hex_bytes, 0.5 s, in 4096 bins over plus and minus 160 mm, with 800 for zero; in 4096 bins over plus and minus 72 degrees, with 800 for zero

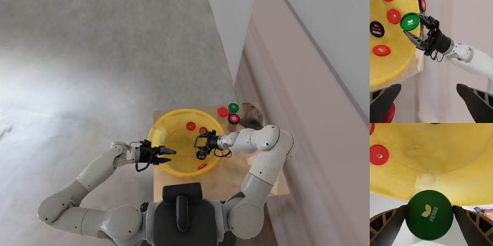R 46 1098 593, -76 56 33, -34 10 -94, 66. L -95 979 442, 93 34 12, 34 -94 4, 81. Camera 1301, -2 84 55, 100 3 0

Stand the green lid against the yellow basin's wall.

8ECB43F645AC9A13C1548800800800800800800007
